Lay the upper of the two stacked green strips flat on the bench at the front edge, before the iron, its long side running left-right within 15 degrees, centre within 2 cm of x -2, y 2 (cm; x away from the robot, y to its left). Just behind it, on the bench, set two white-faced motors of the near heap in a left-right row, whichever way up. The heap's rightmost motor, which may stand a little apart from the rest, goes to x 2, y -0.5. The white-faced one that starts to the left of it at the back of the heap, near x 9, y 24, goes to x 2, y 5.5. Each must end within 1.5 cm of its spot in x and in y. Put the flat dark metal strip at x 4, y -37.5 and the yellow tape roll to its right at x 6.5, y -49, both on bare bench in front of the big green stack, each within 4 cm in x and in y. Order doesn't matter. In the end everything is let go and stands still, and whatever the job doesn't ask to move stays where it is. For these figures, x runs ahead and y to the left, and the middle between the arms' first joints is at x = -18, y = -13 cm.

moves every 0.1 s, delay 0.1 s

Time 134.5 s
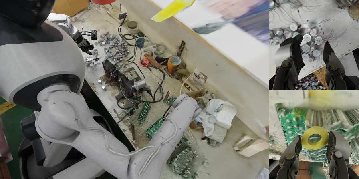C560 R551724318505600504565500424044e499646257 L421717450543590503508500400032e322634426

R470498481e488481471
R471498479
R471499480
R468501479
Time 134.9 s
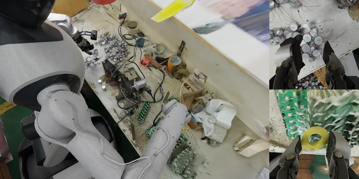C560 R539724311506600505564500423044e494640246 L421717450543590503508500400032e322634426

R469501480
R469501480
R468500480
R469500480
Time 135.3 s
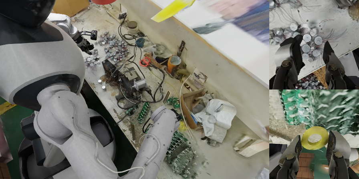C560 R527724304506600505564500423044e488634238 L421717450543590503508500400032e322634426

R470506480
R470512481
R472513482
R482522488499501501490
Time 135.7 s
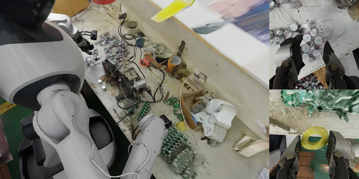C560 R516727297506600505564500423044e484627232 L421717450543590503508500400032e322634426

R490531493
R493533497
R495520499
R498516500
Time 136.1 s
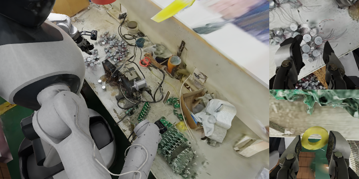C560 R511737294505600504563500423044e484630233 L421717450543590503508500400032e322634426

R501518500
R499519500
R499515500
R499509501
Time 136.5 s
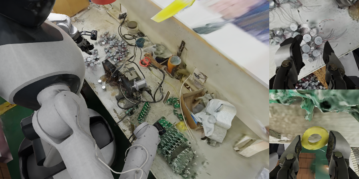C560 R511743294505600504563500423044e484633234 L421717450543590503508500400032e322634426

R500508500
R500508501
R500508500
R500508501
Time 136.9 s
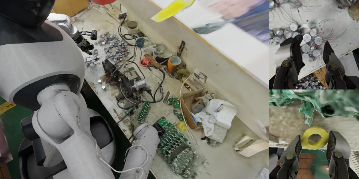C560 R511746294505600504563500423044e485635235 L421717450543590503508500400032e322634426

R501508500
R500507501
R500504501
R500502501
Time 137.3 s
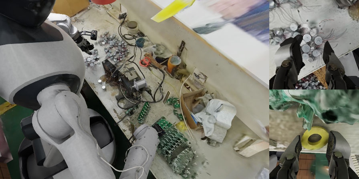C560 R511749294505600504563500423044e485636235 L421717450543590503508500400032e322634426

hold
hold
R501501500500500499514
R501500500500500499509
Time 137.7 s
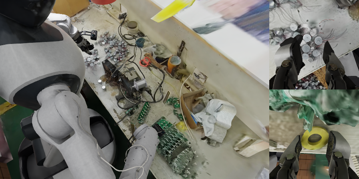C560 R511749294505600504563500423045e485637236 L421717450543590503508500400032e322634426

R500500500500500500506
hold
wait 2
R500492500
R500484500
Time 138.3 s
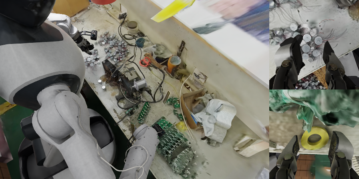C560 R511749294506600504563500423053e485636235 L421717450543590503508500400032e322634426

R502476501
R503472501
R505468501
R506466502
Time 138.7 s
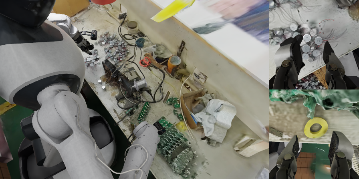C560 R511740295505600504563500423053e484632233 L421717450543590503508500400032e322634426

R505478501
R503491501
hold
hold
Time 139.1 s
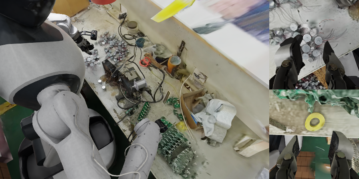C560 R512733295506600504563500423053e483628232 L421717450543590503508500400032e322634426

hold
R501495515501497499487
R501492529502494497487
R500494526502495498492
R499495526502495498500
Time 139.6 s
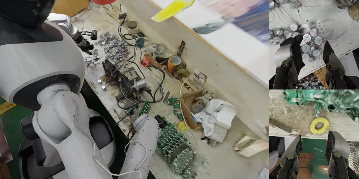C560 R512731301507600505567499426041e485631234 L421717450543590503508500400032e322634426

R502494532502493497500
R500493541503492497500
R500495528502495498500
R499497528502494498500
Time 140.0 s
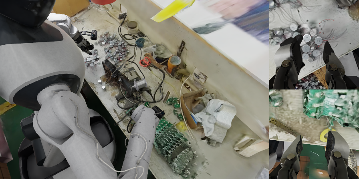C560 R513729312511599508573498431040e488637238 L421717450543590503508500400032e322634426

R500498532502493497500
R499498540503492497500
R499499527502495499500
R499502527501495499500
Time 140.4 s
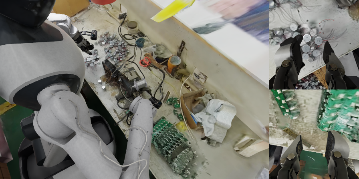C560 R513728324513598511579496438040e491643244 L421717450543590503508500400032e322634426

R501504531501493497500
R499504540503492497500
R499503526502495498500
R499506525501495498500
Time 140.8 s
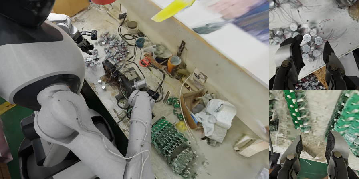C560 R513729336516598515583495445040e494649252 L421717450543590503508500400032e322634426

R500509528501494498500
R498509530502493498500
R500507525501494498500
R500505515501497499500
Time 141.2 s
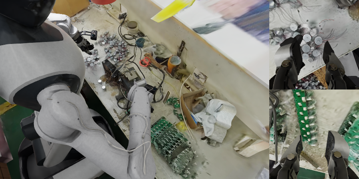C560 R513732346518597518587493452040e496653259 L421717450543590503508500400032e322634426

R500504512501498499500
R500505511500497499500
R499505512500497499500
R500504510
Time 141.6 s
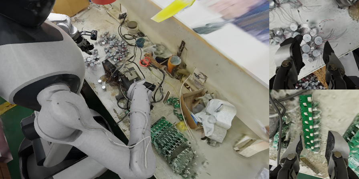C560 R513733350518597519589492455040e497655263 L421717450543590503508500400032e322634426

R500504508501498499500
R500503507
R500503506
R500504507500498499500
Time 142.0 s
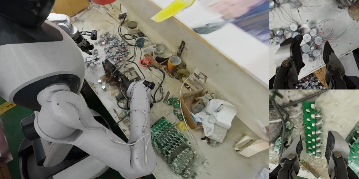C560 R513735354519596520590492457040e497657266 L421717450543590503508500400032e322634426

R500503506
R500502503
hold
hold
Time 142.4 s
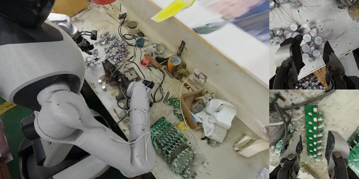C560 R513735355519596520590491458040e497658267 L421717450543590503508500400032e322634426

hold
R501508501500502500475
R502515500500503500475
R500514499500503500485
R500511499
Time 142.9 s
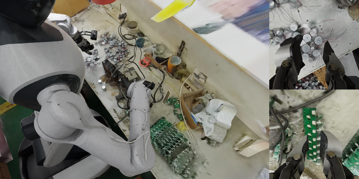C560 R514739356520596520589491456017e497659268 L421717450543590503508500400032e322634426

R500510500
R499510499
R499507499
R499506499
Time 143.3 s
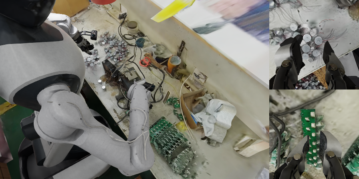C560 R514742355520596520589491455016e496660268 L421717450543590503508500400032e322634426

R500507500
R499508499
R499508499
R499506500
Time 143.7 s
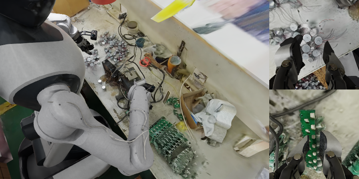C560 R514745355520596520589491455016e495661269 L421717450543590503508500400032e322634426

R499503500
hold
hold
hold
R499501500500500500484
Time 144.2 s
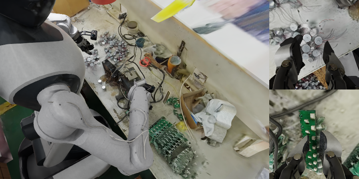C560 R514746355520596520589491455016e495661269 L421717450543590503508500400032e322634426

R499500500500500500484
R500500500500500500493
R500500500500500500494
R499500500500500500494
hold
R499491500500499500494
R498482500500498500494
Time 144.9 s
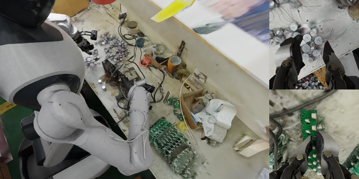C560 R514745355520596520589491455006e495660269 L421717450543590503508500400032e322634426

R500469501500493500494
R502460501500489500494
R505472501501494499494
R504489500
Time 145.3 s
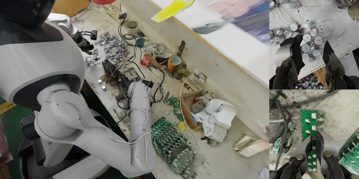C560 R513734356518596522593491465006e498657267 L421717450543590503508500400032e322634426

hold
hold
hold
R486498496500497502494
R473496492500493504494
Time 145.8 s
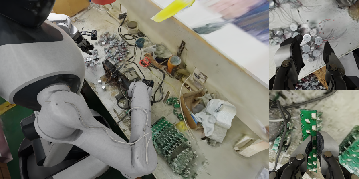C560 R513733355518596522593491465006e498655265 L421717450543590503508500400032e322634426

R465497489500491505494
R465497487501491505494
R465497488501491505494
R464497490500491505494
